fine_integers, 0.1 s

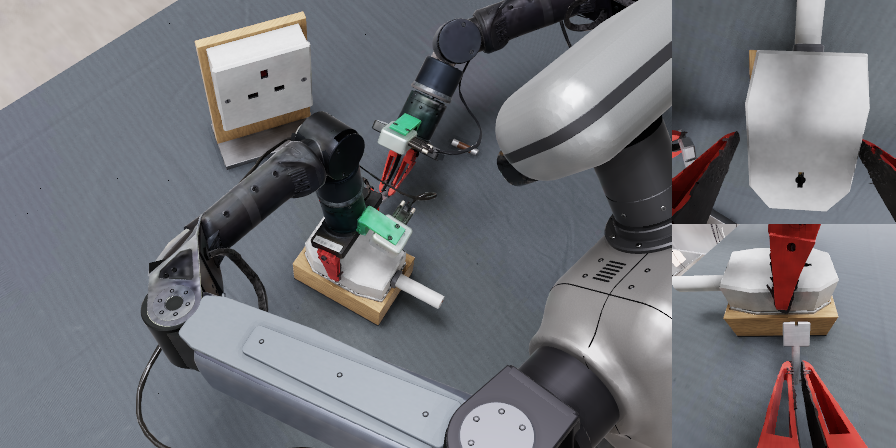R 400 -40 71, -21 77 -60, 96 26 0, 6. L 358 71 82, -17 -5 -98, -29 96 0, 98. Camera -28 461 1132, 36 -33 -87, -68 -73 0
40045,-3975,7070,-14021,-18330,-6988,556,35842,7106,8208,4297,-29354,342,9779

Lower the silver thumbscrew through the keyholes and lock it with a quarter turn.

40051,-3964,7075,-14015,-18339,-6988,0,36083,7331,10549,4338,-29413,283,9876
